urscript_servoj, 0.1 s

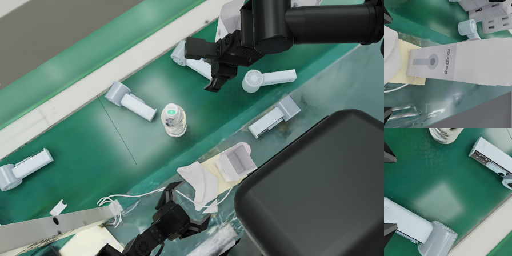R joints -45 -46 66 -107 -58 65 -1, 414 -138 92, 22 30 -93, 81 -58 1, 77. L joints 14 74 -49 -130 15 3 -18, 149 94 125, 7 -82 -57, -100 -9 0, 98. Camera 173 91 950, 16 -11 -98, -58 -82 0
servoj([-0.7833, -0.8062, 1.1527, -1.8591, -1.0084, 1.1352, -0.0112]) # right
rq_move(71) # right
servoj([0.2493, 1.2954, -0.8528, -2.2698, 0.2614, 0.0507, -0.3093]) # left
rq_move(21) # left

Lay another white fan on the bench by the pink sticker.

servoj([-0.7098, -0.6999, 0.9827, -1.7498, -1.1190, 1.2626, -0.1895]) # right
rq_move(85) # right
rq_move(20) # left
